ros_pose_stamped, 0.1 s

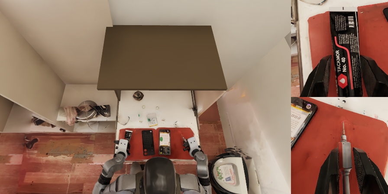R 219 -205 48, 69 27 -67, 37 -93 1, 17. L 207 173 50, 67 -13 -73, -20 -98 -1, 35. Camera 56 59 1055, 43 -1 -90, -1 -100 1
right_pose: {position: {x: 0.2192, y: -0.2046, z: 0.0483}, orientation: {x: -0.897, y: -0.172, z: -0.401, w: 0.073}}
right_gripper: {position: 0.0170}
left_pose: {position: {x: 0.2072, y: 0.1727, z: 0.0497}, orientation: {x: 0.925, y: -0.093, z: 0.367, w: 0.034}}
left_gripper: {position: 0.0353}

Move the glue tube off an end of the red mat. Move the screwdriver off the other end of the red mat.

right_pose: {position: {x: 0.2182, y: -0.2049, z: 0.0544}, orientation: {x: -0.897, y: -0.170, z: -0.400, w: 0.078}}
right_gripper: {position: 0.0086}
left_pose: {position: {x: 0.2069, y: 0.1728, z: 0.0570}, orientation: {x: 0.925, y: -0.092, z: 0.367, w: 0.035}}
left_gripper: {position: 0.0262}
